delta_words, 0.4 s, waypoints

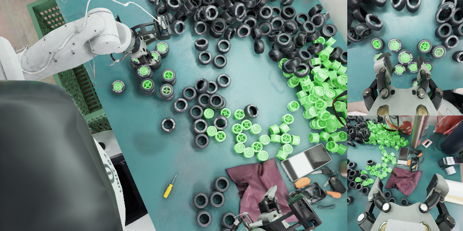R 299 794 -81, 69 58 44, 55 -1 -83, 120. L -68 929 397, 48 87 13, 26 0 -97, 64. Camera 1029, 0 98 20, 100 0 0

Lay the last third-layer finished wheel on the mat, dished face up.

L down 31 near 2 tipaway 0 open 1
